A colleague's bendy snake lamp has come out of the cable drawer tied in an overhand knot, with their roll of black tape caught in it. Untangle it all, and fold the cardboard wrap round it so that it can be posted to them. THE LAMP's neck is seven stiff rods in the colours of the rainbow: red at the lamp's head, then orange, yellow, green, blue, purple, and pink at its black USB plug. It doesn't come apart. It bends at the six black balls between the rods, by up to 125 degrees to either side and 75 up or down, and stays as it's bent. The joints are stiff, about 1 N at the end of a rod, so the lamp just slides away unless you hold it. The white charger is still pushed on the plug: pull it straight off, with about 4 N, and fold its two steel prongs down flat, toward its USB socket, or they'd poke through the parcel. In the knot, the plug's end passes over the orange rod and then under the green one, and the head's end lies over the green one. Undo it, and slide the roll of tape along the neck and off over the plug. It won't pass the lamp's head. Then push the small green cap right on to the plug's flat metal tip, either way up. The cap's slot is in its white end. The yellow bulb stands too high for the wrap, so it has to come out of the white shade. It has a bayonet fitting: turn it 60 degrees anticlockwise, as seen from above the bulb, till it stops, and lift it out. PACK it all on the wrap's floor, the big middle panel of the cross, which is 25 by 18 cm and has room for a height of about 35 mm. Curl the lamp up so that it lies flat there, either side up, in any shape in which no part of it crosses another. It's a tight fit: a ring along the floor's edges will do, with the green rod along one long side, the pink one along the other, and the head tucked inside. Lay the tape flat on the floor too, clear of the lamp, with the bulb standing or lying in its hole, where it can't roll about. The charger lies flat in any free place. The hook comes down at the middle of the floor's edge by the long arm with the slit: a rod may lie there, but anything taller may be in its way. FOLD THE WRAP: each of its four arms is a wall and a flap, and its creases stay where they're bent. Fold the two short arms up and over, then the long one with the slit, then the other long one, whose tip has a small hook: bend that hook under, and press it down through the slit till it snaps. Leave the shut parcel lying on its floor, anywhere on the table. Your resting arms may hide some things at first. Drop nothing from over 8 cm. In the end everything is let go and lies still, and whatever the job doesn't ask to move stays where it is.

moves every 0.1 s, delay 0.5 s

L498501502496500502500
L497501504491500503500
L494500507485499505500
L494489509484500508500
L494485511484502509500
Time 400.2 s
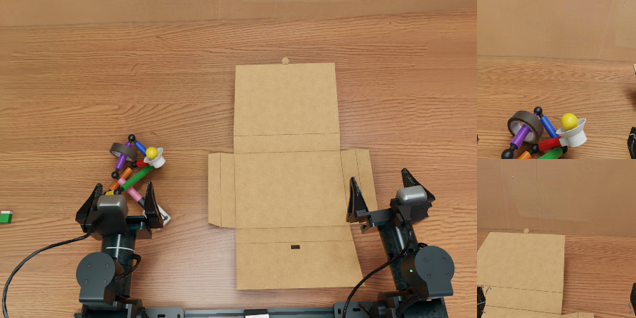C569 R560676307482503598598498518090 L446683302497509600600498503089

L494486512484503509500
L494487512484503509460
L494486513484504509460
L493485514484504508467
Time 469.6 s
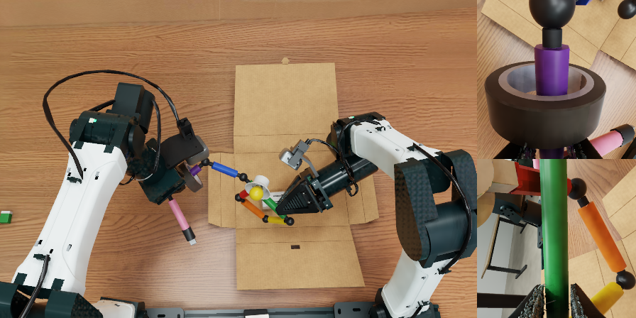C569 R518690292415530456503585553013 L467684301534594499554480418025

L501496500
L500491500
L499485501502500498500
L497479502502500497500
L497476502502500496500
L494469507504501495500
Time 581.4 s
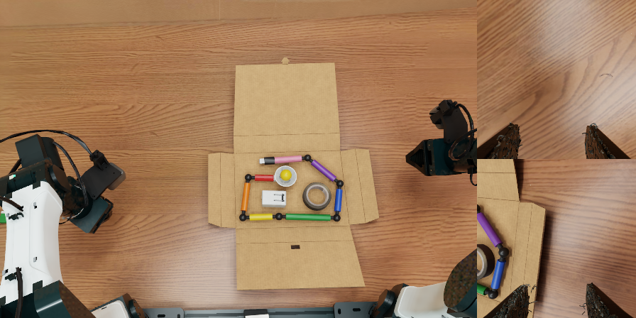C569 R585691320463588530593532521032 L425703292510599511583497444038

R480509494510488500500 L454494499496488504500
R484506495507490501500 L466494498497491504500
R484506495507490501500 L465494498497491504500
R482508497509489500500 L462493498496489504500
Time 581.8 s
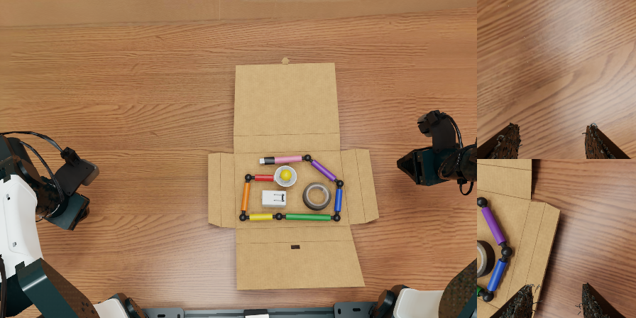C569 R581694318461585535590528532028 L413702292508599510589498455038

R479510495510488500500 L453494498495486504500
R483507495507490500500 L466495497496490503500
R484507495507490500500 L466495496496489503500
R483507496508490500500 L462494497496487503500
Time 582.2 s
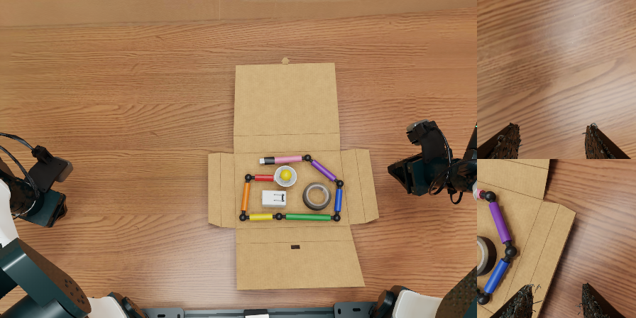C569 R577697316459582539587524542028 L402702292506599508594498466038

R480510494509488500500 L453494498495485503500
R483507495507491501500 L465495496495488502500
R482507494508489500500 L466496496495488502500
R480508495509488500500 L464496496495487502500
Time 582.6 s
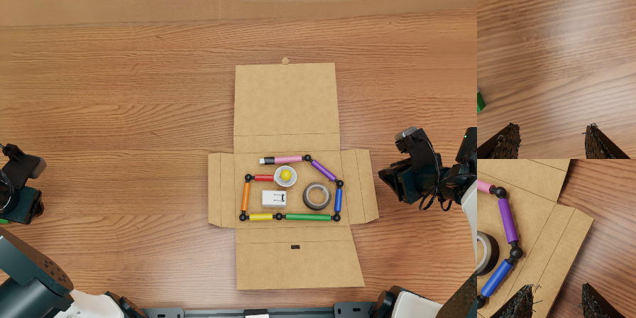C569 R573700315456579543583518552028 L391701292504600506597498477038

R478509493510487500500 L459498497496486503500
R483507494506490501500 L471499496496489503500
R481507495507489501500 L485506496496493502500
R480508497509489500500 L493511497496496501500
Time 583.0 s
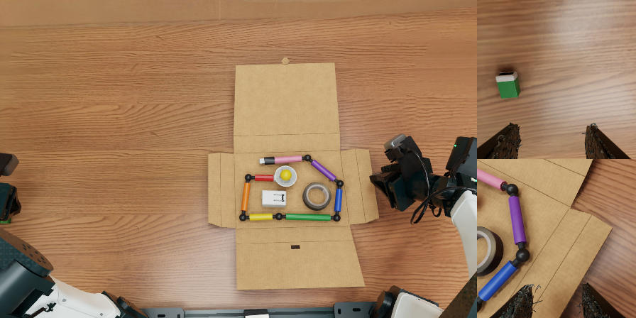C569 R569703314453575546579512560028 L379700291503600504599497489038

R479510494508489500500 L496515496496498500500
R484508493505491501500 L496513496496498500500
R488507497502494501500 L499510494496498500500
R490507501500496501500 L500507493496498500500
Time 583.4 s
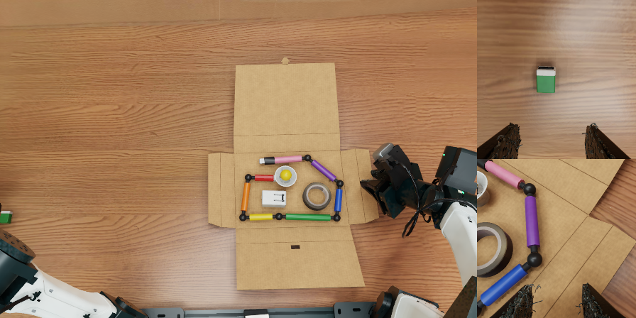C569 R565705312449571549573505569028 L370701291502600502600498500038

R490510502499497501500 L500506493496498500500
R491513500497498502500 L500506493496498500500
R492515499495499502500 L500506493496498500500
R492515499494500502500 L500507493496499500500
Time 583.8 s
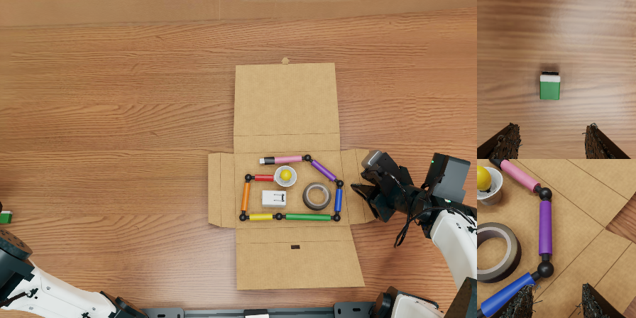C569 R561708311446567550566498575028 L369704292502600501600498501038

R493513499494500502500 L501507493496499500500
R495512498494501502500 L501507493496499500500
R498510497495501501500 L501506493496499500500
R498509497496501501500 L500505493496499500500
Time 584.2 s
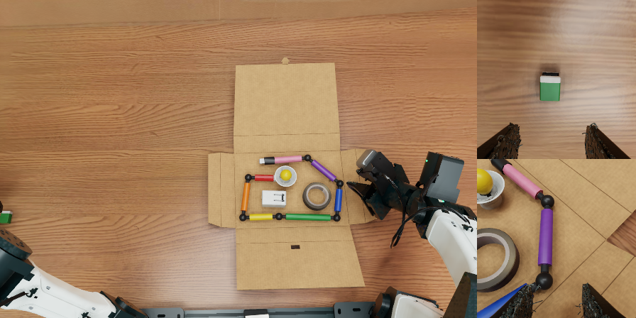C569 R559709313444566551564494577028 L369704292502600501600498502038

R498509497496501501500 L500505493496499500500
R498509497495501501500 L500505494496499500500
R498509497495501501500 L500505494496499500500
R498508497495500500500 L500505494496499500500
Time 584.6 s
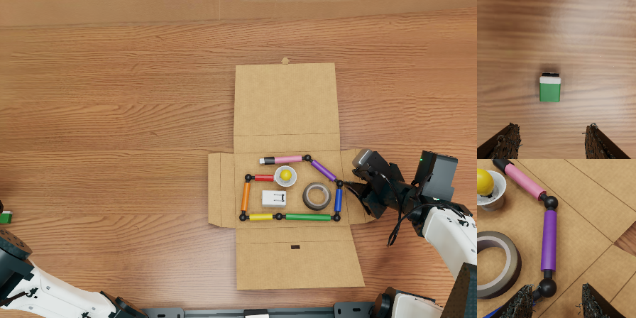C569 R557710314443565550563495578028 L369705292502600501600498502038

R498508497496500500500 L500504494496499500500
R499508497496500500500 L500504494497499500500
R499508497496501500500 L501503495497499500500
R499508497496501500500 L501503495497499500500
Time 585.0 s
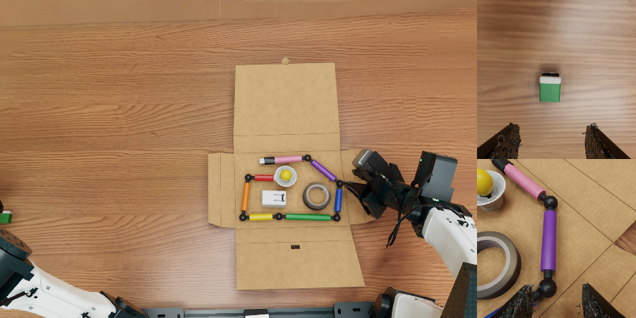C569 R557711314443565550563495577028 L369705292502600501600498502038

R499508497496501500500 L501503495
R499508498496500500500 L501503495
R499508498496500500500 L501503495
R499507498496500500500 L501503495
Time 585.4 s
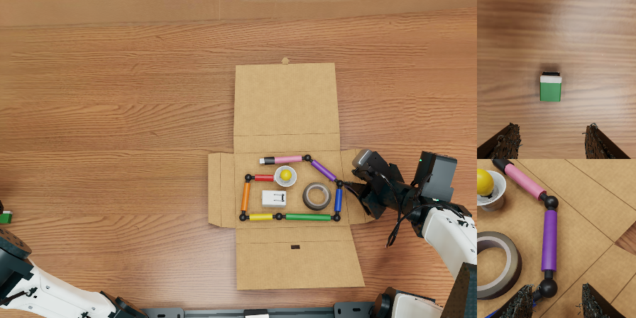C569 R557711314443565550563496577028 L368705291502600500600498502038

R499506499497501500500 L501503495
R500505499497501500500 L501502496
R500506498497501500500 L501502497
R500506498 L501501498
R500506498497500500500
R500505499
R500505499
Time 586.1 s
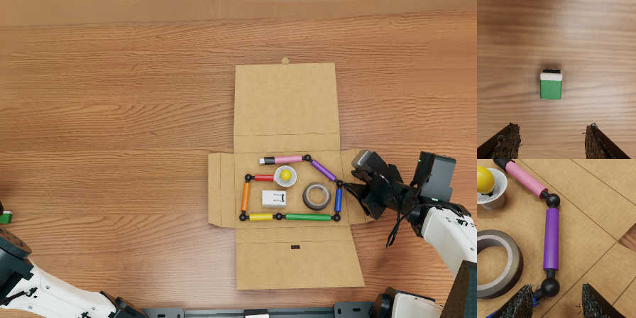C569 R557711313443566549563497577028 L369706291502600499600498502038

R500505499
R500505499
R500505499
R500504499
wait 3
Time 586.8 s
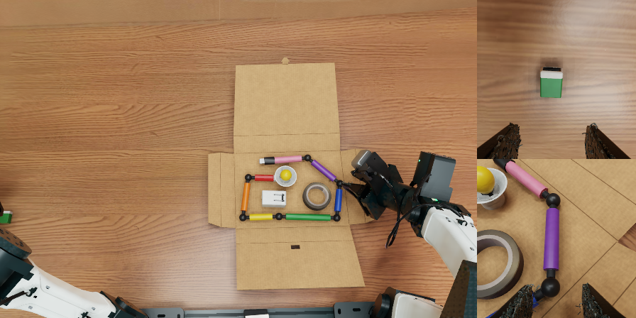C569 R557711313443566549563497577028 L369706290502600498600498502038

R495507505499501498500 L505515500501502497500
R490512509498502497500 L509528500502505494500
R491514508497503497500 L510530501503505493500
R492516508496504498500 L507526503504505494500
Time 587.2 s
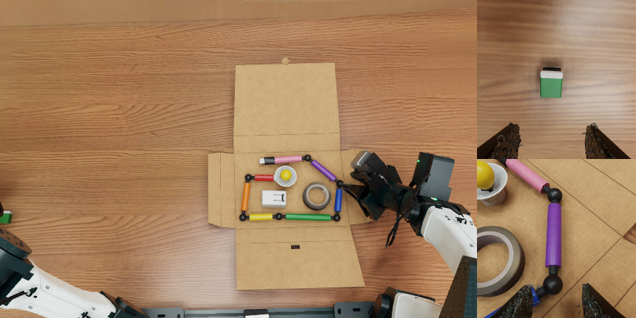C569 R557713313443567548563499577028 L369706290502600498600498502038

R492515510498504499500 L503521506505505497500
R495512506498504499500 L501513507505504499500
R496509506498503500500 L502512506504503499500
R497506508 L503515506503503498500
R497505508 L504515506503503498500
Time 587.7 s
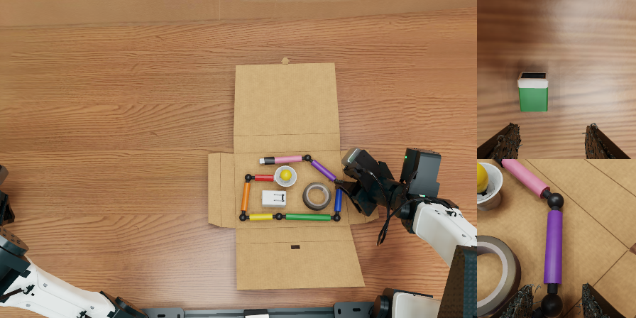C569 R554715316445568548562496578028 L371714289507600496600493501038

R499500506 L503514506503503498500
R500498505 L502514507503502499500
R501498505 L502513507503502498500
R501498505 L502514507502502498500
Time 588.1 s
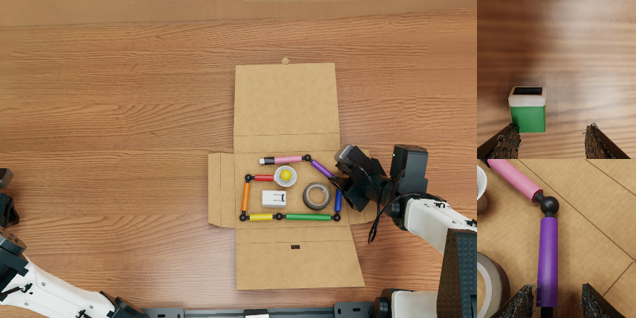C569 R551719319446569548564496577028 L371718289507600498600493500038

R500498503 L499512508502502499500
R499498502502500500500 L497510508503502500500
R499498500 L494509509503502501500
R499498498501500501500 L492507510503502502500
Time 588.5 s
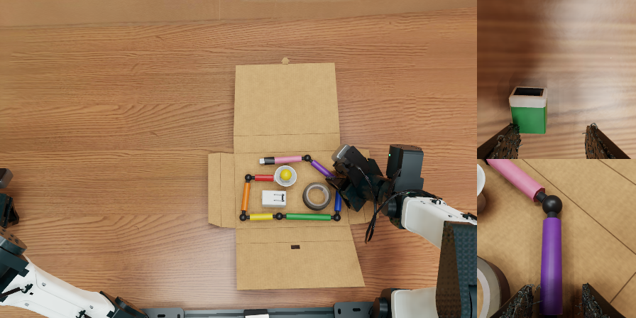C569 R550720319446570547564498577028 L371718289507600498600493500038

R498498497501499502500 L490505511503501503500
R497498496 L489505511503501503500
R497498497 L491505511503501502500
R497498497 L497503509
R498498497 L498501509503502500500
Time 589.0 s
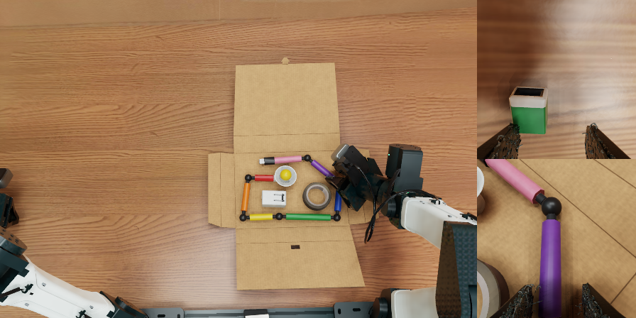C569 R550720319446569548564497577028 L371718289506600499600494500038

R497498497 L496496509503502501500
R498497497 L496495510504502501500
R498498497 L496495510504501501500
R498498497 L496495510504501501500
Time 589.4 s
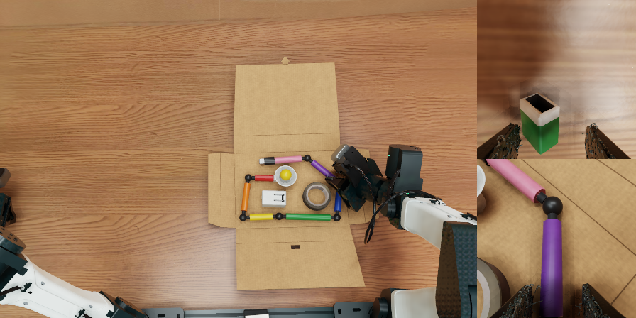C569 R550720319446569548564497577028 L368720290504600498600496500038

R498498497 L496495510504501501500
R498498497 L496495510504501501500
R498498497 L496495510504502501500
R498498498 L496495509503501502500
R499498498 L495495509503501502500
R500498499 L495495509503501502500
R500498500 L495495509503502502500
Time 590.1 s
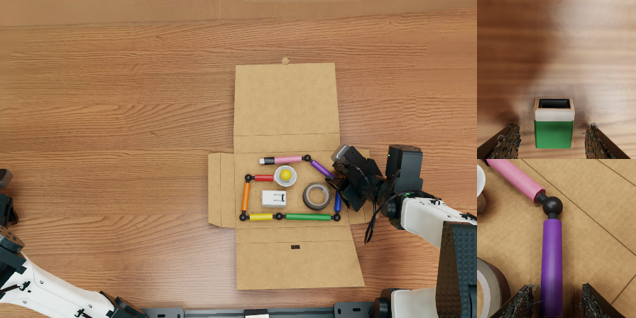C569 R550720319446569548564497577028 L369721290505600498600495500038

R501498501 L495494509503501502500
R501498501 L495495509503501502500
R501498501 L495495509503501502500
R501498501 L495494509503502502500
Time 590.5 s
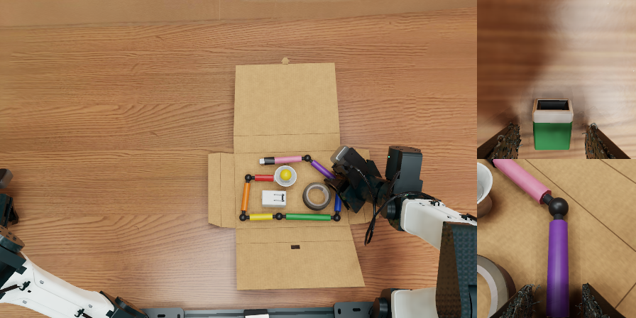C569 R549720318444568547563498577028 L369721290505600498600495500038

R501498501 L496495509503502502500
R501498501 L495495509503501502500
R501498501 L496495509503501502500
R500498501 L495494509503501502500
R500498501 L495495509503501502500
R500498501 L495495509503502502500
R501498502 L496495509503502502500
R501498502 L495495509503501502500
R501498502 L494491515506503502500
R500498502 L493487520509505502500
R500498502 L493488519508504503500
R501498502 L494490516506504503500
R501498502 L495491512505503502500
R500498501 L495491511505503502500
R500498502 L496493508503502502500
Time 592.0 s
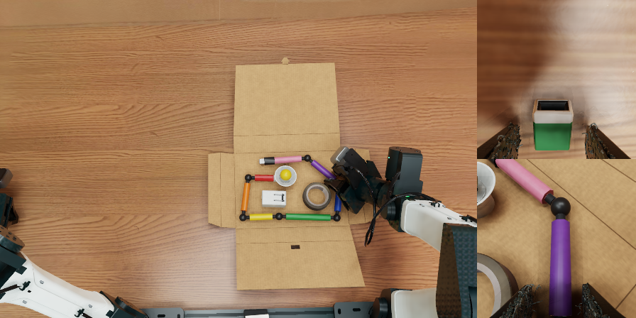C569 R549720318444568547563498577028 L369720290505600499600495499038

R500499501 L497495506502501502500
R501499501 L497496503500501502500
L497498501499500502500
L498498500
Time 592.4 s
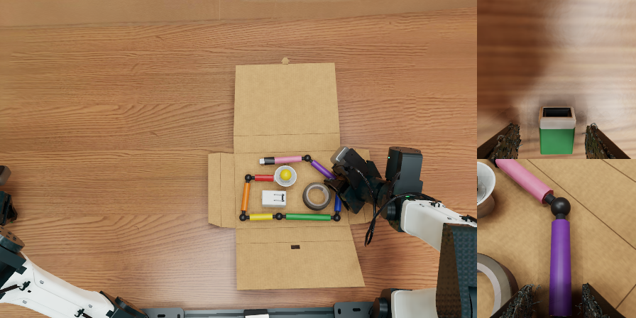C569 R549720318444568547563498577028 L368720292505600502600495499038

L498498501
L498498501
L498498501
L498498502
L499498502
L499498502
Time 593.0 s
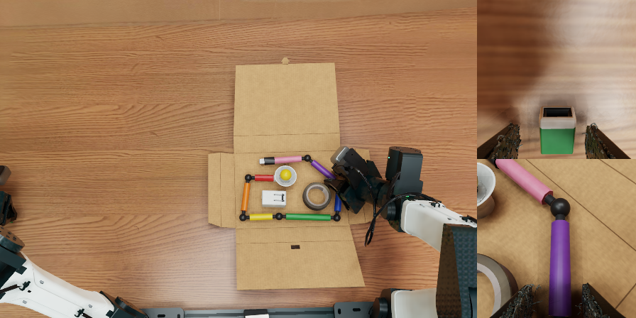C569 R549719318444568547563498577028 L368720292505600502600495498038

L498498502
L498498502
L499498502
L499498502
L498498502
L499498502
L499498502
L498498502
L498498502
L498498502
L498498502
L499498502
L499498502
L499498501
L498498501
L499498502
L499498502
L499498502
L499498502
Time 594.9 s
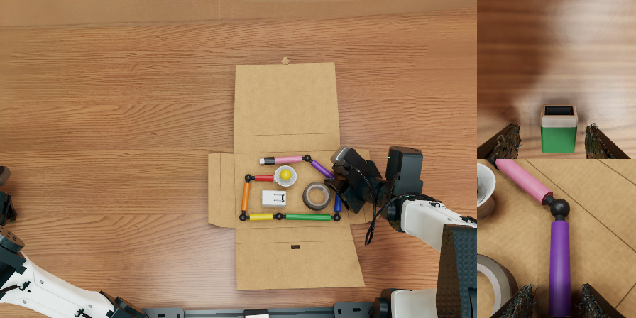C569 R549719318444568548563498577027 L368720291504600501600496499038

L499498502500500501495
L499498502500500501495
L498498501500500501495
L498498501500500501495
L498498501500500501495
L499498502501500501495
L499498502501500501495
L499498502501500501495
L499498502501500501495
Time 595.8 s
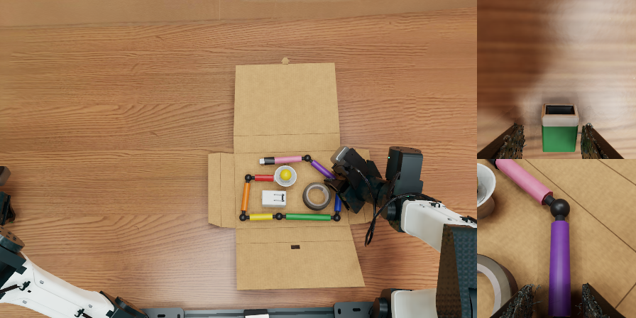C569 R549719318444568548563498577027 L368720291504600501600496499032

L499498502501500501495
L499498501500500500495
L500498501500500500495
L499498501500500500495
